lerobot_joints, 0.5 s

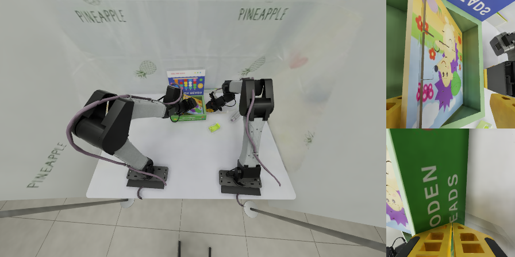R joints 5 135 97 -53 -48 -1, 419 -64 27, -8 75 -66, 7 -66 -75, 0. L joints -21 94 45 7 13 -46, 382 45 88, 60 -47 -65, 10 -76 64, 70. Camera -72 -8 624, 49 3 -87, 6 -100 -1
{"right_j1.pos": 5.4, "right_j2.pos": 134.7, "right_j3.pos": 96.8, "right_j4.pos": -53.3, "right_j5.pos": -48.3, "right_j6.pos": -1.3, "right_grip.pos": 0, "left_j1.pos": -20.8, "left_j2.pos": 94.1, "left_j3.pos": 45.2, "left_j4.pos": 7.2, "left_j5.pos": 13.2, "left_j6.pos": -46.3, "left_grip.pos": 75}

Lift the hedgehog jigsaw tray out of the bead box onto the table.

{"right_j1.pos": 4.7, "right_j2.pos": 135.4, "right_j3.pos": 97.8, "right_j4.pos": -56.1, "right_j5.pos": -49.5, "right_j6.pos": -3.4, "right_grip.pos": 0, "left_j1.pos": -11.6, "left_j2.pos": 98.9, "left_j3.pos": 56.5, "left_j4.pos": -5.7, "left_j5.pos": 40.1, "left_j6.pos": -43.3, "left_grip.pos": 74}
